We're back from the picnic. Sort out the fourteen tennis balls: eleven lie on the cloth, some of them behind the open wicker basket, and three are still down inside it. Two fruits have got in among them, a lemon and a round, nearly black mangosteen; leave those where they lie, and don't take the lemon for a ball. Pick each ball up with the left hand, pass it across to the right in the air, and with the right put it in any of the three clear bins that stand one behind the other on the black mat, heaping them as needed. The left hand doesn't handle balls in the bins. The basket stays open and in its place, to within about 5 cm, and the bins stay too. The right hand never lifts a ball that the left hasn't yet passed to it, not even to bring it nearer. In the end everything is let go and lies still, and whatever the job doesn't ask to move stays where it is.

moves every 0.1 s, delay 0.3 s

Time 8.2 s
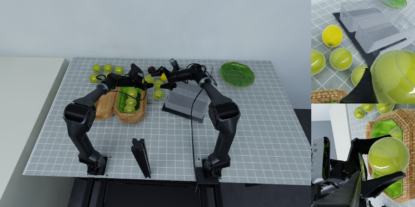C559 R494683395416551517550586486093 L493688398576554536557474422061

R485508508
R494502506
R500499505500502500460
R501498505500502500460
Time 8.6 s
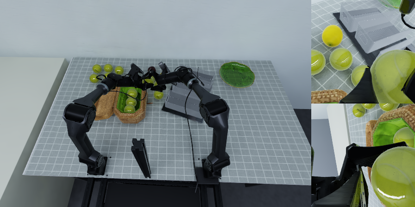C559 R484689397416552516550586487093 L493688398576554536557474422061

R502499505500502500460
R502500504500502500468
R502500503500502500470
R502500503500502500470
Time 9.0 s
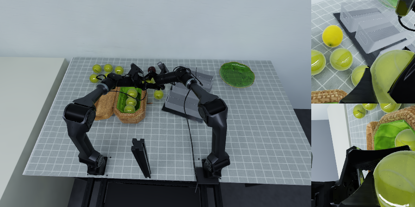C559 R484689397416551517550586487061 L493688398576554537557474422061

R501500502500502500470 L500501499500500500532
R501500502 L500500499500500500532
L500500500500500500525
L499500500500500500507
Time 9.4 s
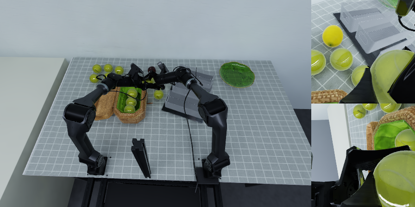C559 R484689398416551518550586486061 L493688398576554537557474422076

R515500497 L489494495
R530499498 L480488489
R556500510501501492490 L475476488497496501500
R574499520503502486490 L473470488494492502500
